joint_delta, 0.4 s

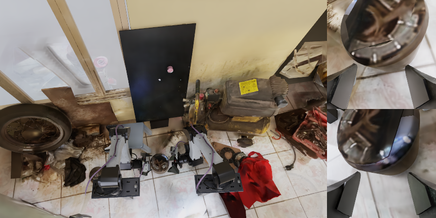R joints 16 207 82 64 -60 -33, 176 -35 52, -1 90 -43, 91 -17 -38, 86. L joints 0 207 78 53 65 94, 196 94 54, 11 -91 -41, -95 3 -32, 87. Camera -112 34 1413, 46 -3 -89, -4 -100 1

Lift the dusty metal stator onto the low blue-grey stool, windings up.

R510498497525492507501 L492508497517499494501
